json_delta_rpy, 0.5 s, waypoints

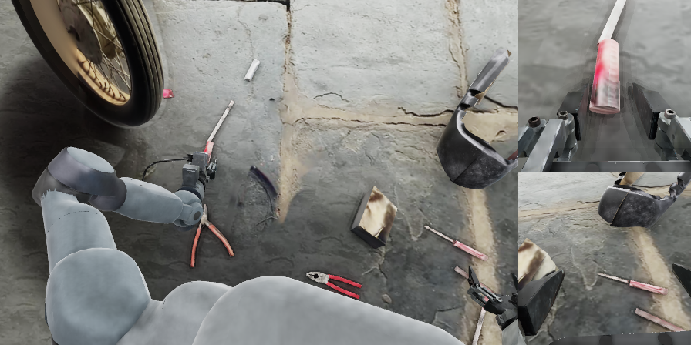R 313 -464 274, 81 13 -58, 15 -99 -2, 101. L 445 347 16, 73 13 -67, 18 -98 -1, 42. Camera 102 53 1207, 28 9 -96, 31 -95 0

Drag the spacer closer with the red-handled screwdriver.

{"right": {"position": {"x": 0.0, "y": -0.1, "z": 0.0}, "rotation": {"roll": -0.1, "pitch": 0.0, "yaw": -0.1}}, "left": {"position": {"x": 4.3, "y": 5.5, "z": -4.2}, "rotation": {"roll": -0.1, "pitch": -0.1, "yaw": -3.8}, "grip": 0.00}}
